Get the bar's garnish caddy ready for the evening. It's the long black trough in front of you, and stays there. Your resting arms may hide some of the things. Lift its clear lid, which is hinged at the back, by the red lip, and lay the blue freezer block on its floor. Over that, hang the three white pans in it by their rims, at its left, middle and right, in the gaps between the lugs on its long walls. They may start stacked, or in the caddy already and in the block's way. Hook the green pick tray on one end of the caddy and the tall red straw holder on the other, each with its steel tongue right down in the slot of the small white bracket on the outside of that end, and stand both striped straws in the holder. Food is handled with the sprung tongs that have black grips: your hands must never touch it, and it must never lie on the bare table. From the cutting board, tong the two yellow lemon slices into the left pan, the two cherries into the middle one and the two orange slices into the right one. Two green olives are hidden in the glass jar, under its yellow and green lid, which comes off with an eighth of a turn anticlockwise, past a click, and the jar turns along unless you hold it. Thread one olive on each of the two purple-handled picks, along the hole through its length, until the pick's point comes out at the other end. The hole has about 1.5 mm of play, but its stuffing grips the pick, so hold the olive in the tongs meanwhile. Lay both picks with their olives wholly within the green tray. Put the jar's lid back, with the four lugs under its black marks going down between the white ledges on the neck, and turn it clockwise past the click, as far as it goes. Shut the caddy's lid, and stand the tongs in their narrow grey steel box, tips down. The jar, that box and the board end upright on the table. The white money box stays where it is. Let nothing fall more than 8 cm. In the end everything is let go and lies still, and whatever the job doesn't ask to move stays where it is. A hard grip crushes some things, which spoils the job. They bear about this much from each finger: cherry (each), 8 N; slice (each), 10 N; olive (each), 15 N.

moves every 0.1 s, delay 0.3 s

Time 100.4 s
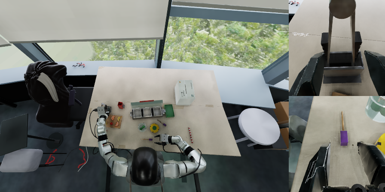C564 R516754278412547503504501600037e577711241 L416746342491545589599499510051e433726258

L499497504
L499496506
L498498507
L498501506499499500500
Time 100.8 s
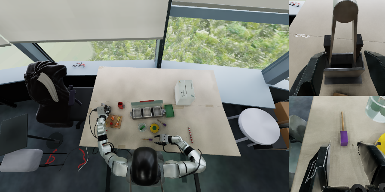C564 R516754278412547503504501600037e577711241 L416745342491544589599499510051e433725259

L498502504
L499502502
L501503501
L501503500
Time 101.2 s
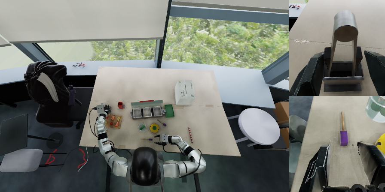C564 R516754278412547503504501600037e577711241 L416743344491543590599498511051e433724261

L501503500
L501503500
L501503500
L501502500
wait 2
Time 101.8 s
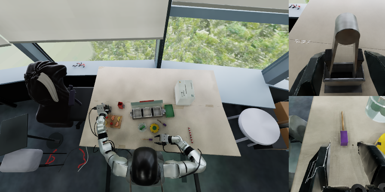C564 R516754278412547503504501600037e577711241 L415743345491543590599498511051e434724261

hold
L499501500
L497501499
L497501499500500500477
L498499499501500501477
L498499499501500501488
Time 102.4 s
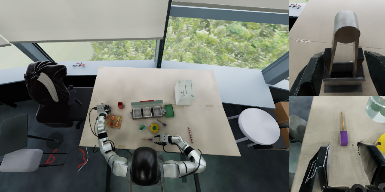C564 R516754278412547503504501600037e577711241 L415744345491544589599499511051e434724261

L498499499
hold
hold
L499485500500500500507
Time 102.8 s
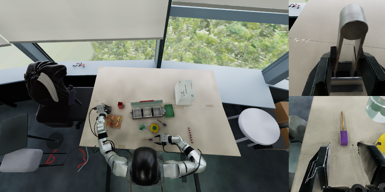C564 R516754278412547503504501600037e577711241 L415744345491544589599498511032e434724261

L499471500
L500462500
L502460500
L502476500
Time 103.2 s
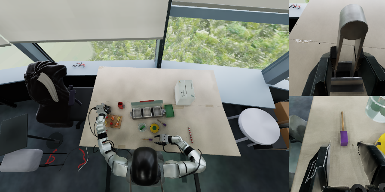C564 R516754278412547503504501600037e577711241 L415742344491544589599500511032e433723261

L502490500
L502498500
L502497500
L501497501
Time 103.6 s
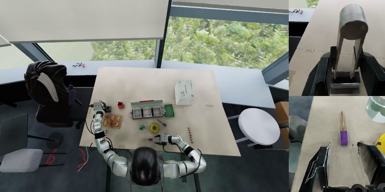C564 R516754278412547503504501600037e577711241 L414731345490544589599500511032e431718263

L501498501
hold
hold
hold
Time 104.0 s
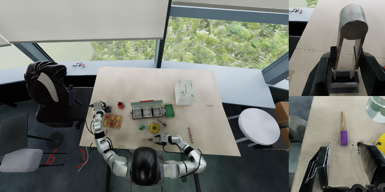C564 R516754278412547503504501600037e577711241 L415731345491544589599499511032e431718263

L501500485
L503499470498500499500
L506496460497502499500
L505491475
L505497475501504499500
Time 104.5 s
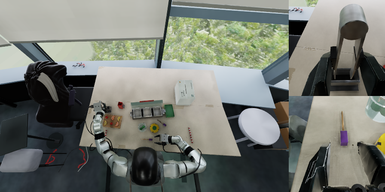C564 R516754278412547503504501600037e577711241 L415732341491545589599499511032e430719261

L504504469501506499500
L505506464501507499500
L505499476502506499500
L504498481503506499500
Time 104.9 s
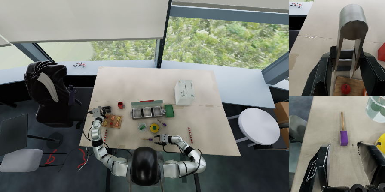C564 R516754278412547503504501600037e577711241 L415732330494547588600498508032e427722252

L503503482503506499500
L502505482503506500500
L502503486503505500500
L500502488502504501500
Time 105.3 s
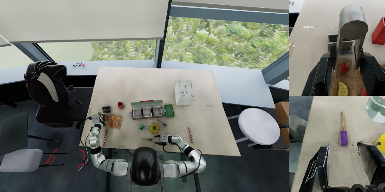C564 R516754278412547503504501600037e577711241 L416734321501547588600496501032e426724242

L499502490
L498503491501502500500
L498503491
L497504490501502500500
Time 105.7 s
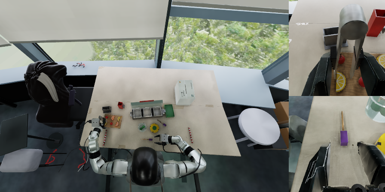C564 R516754278412547503504501600037e577711241 L418736316507545589600495494032e426725235

L497504490
L498502493
L498501496
L497502497
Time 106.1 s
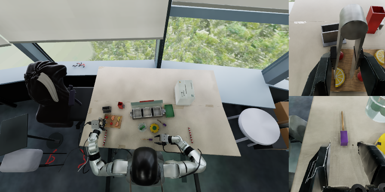C564 R516754278412547503504501600037e577711241 L418737313511544589599495491032e426725233

L497502497
L497503497
L497503496
L497502497
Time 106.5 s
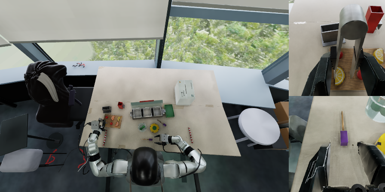C564 R516754278412547503504501600037e577711241 L418736313511543590599495490032e426725231

L499501499
L500500500
hold
L500503504499502502500
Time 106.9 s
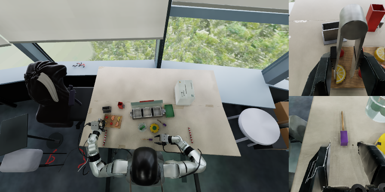C564 R516754278412547503504501600037e577711241 L417737312510544589599495491032e426725231

L500505509499503503500
L500508508499502502500
L500509504
L500510501
L500512500
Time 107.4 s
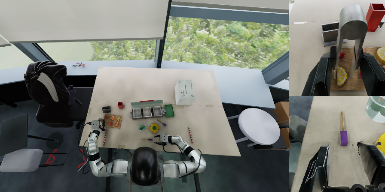C564 R516754278412547503504501600037e577711241 L417738314511544589599497489032e426725232

L500511500
L500510500
L500508500
L500506500
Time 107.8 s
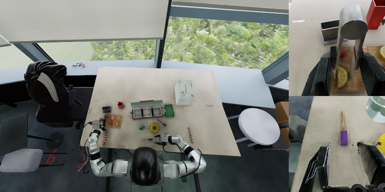C564 R516754278412547503504501600037e577711241 L417741314511544589599498489032e427726232

L500504500
L500503500
L500502500499500500490
L500502500
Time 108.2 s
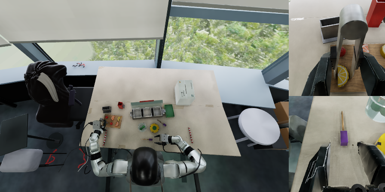C564 R516754278412547503504501600037e577711241 L417743314511544589599498489032e427727232

L500502500499500500493
L500502500499500500494
L500502499499500500494
L500486499499500500504
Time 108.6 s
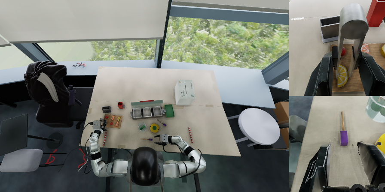C564 R516754278412547503504501600037e577711241 L417743314511544589599498489029e427727232

L500471499
L501473500
L502484501
L512486503501503499500
L523478507502505500500
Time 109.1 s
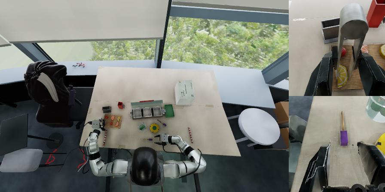C564 R516754278412547503504501600037e577711241 L417739314511546588599499489029e426725233

L534480509502508500500
L539487510501508499500
L542493510500509500500
L532497507499507499500
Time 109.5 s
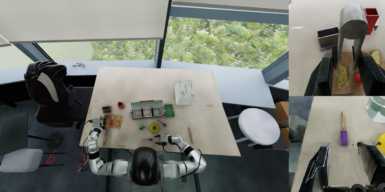C564 R516754278412547503504501600037e577711241 L422733316514545588599498485029e425723235

L532499506499507500500
L535498508500508499500
L543496510500510499500
L532498506499507500500
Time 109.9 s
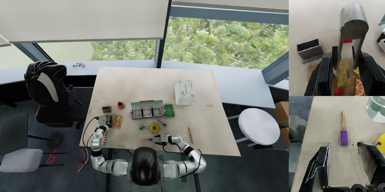C564 R516754278412547503504501600037e577711241 L434730319522545587597498476029e426724241

L532499506499507500500
L535498507499508500500
L543496510500509499500
L532499506499507500500
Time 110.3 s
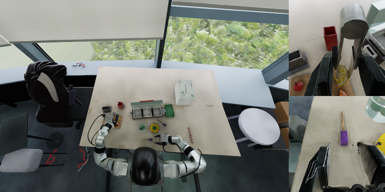C564 R516754278412547503504501600037e577711241 L446728321530545585595498468029e428725247

L532500505499507500500e505497515
L535498507499508501500e505495518
L543495510500510499500
L532497507500507499500
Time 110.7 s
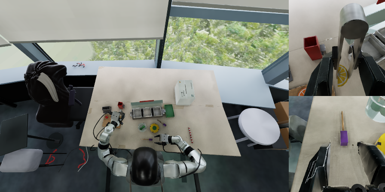C564 R516754278412547503504501600037e577711241 L457727324536545582592498460029e431726254

L530501506499507499500
L529499507499507500500
L530497508500507500500
L524499506500505500500e505493512
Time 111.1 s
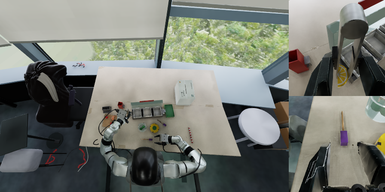C564 R516754278412547503504501600037e577711241 L469726326544545578588499452029e434725261

L520500505500504500500e502493509
L515497503500503499500
L513499503500503498500
L511502502
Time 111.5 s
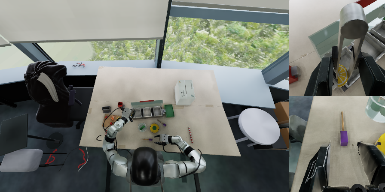C564 R516754278412547503504501600037e577711241 L478726328548546575584499446029e437724265

L510502503
L509502503502502499500
L509502503
L509502503
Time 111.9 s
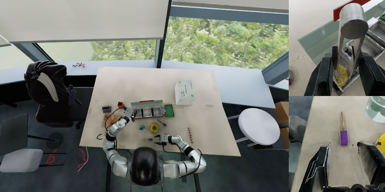C564 R516754278412547503504501600037e577711241 L481727329550546573583498444029e437723266

L508501503
L505499502
L504497501
L503496501
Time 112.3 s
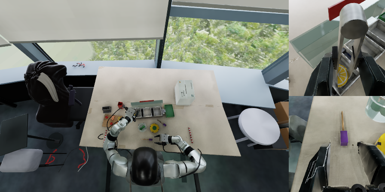C564 R516754278412547503504501600037e577711241 L483729329551546572582498443029e438724266

L503496501
L503496501
L503496501
L502497501
L501498501
